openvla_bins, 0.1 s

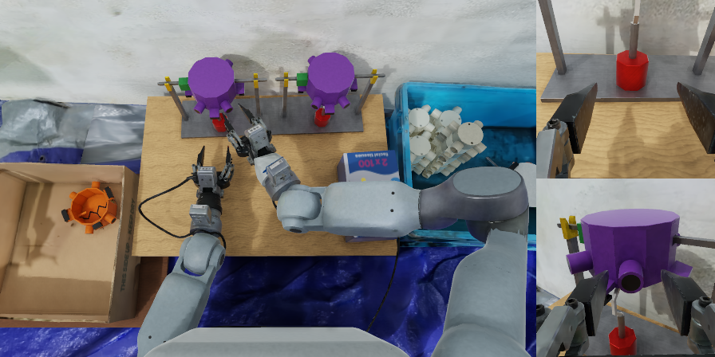R -86 -162 911, -51 -78 37, 85 -50 14, 45. L -141 -81 1015, 3 -87 49, 100 0 -7, 64. Camera 1184, -2 -28 -96

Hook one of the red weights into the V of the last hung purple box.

138 135 124 128 129 129 114 128 126 132 128 124 126 163
